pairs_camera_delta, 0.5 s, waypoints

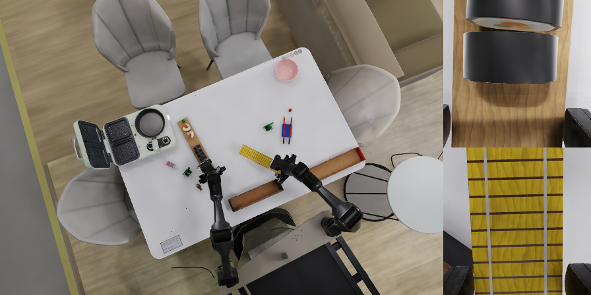R 297 107 1369, -17 1 99, 46 -88 9, 54. L -59 140 1474, -11 -7 99, 88 -47 6, 64. Camera 1497, -1 -15 -99

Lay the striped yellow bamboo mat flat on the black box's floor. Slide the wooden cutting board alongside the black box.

R: position x=-7 y=+47 z=-12 rotation rx=-0.4 ry=-1.6 rz=-23.6 grip=-40 | L: position x=+2 y=+0 z=-1 rotation rx=+0.0 ry=+0.2 rz=-0.2 grip=-41
